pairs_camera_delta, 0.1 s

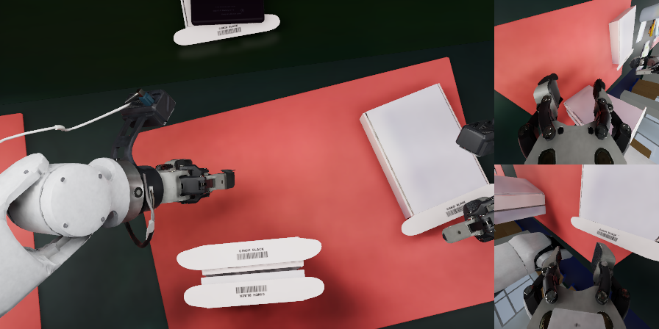R 292 89 836, -61 37 70, 70 -18 70, 61. L -53 20 847, 62 -8 78, 78 -3 -63, 61. Camera 919, 0 -21 -98

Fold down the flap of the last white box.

R: position x=-1 y=+3 z=+26 rotation rx=+0.6 ry=-0.7 rz=+0.2 grip=-1 | L: position x=+0 y=+0 z=+0 rotation rx=-0.1 ry=+0.0 rz=+0.0 grip=-1
